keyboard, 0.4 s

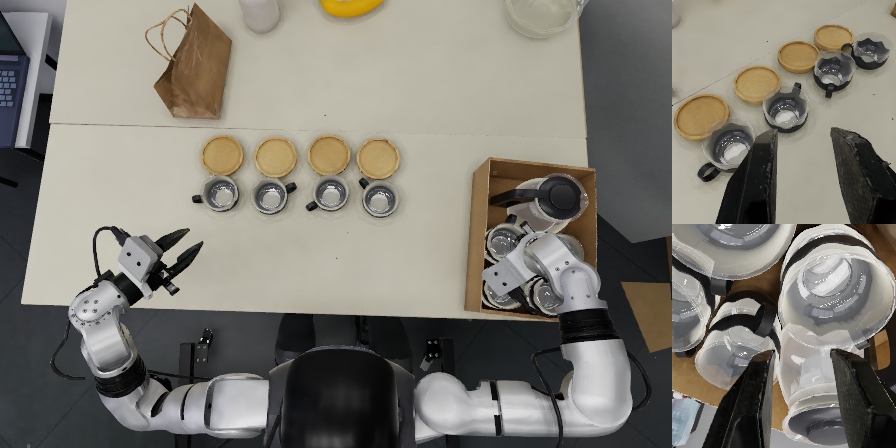R 328 756 90, 23 96 15, -61 2 79, 26. L -247 683 97, 60 43 67, 75 -1 -66, 26. Camera 896, -1 98 18, 100 1 0

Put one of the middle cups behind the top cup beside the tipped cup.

R> d7 f8 s4 e3
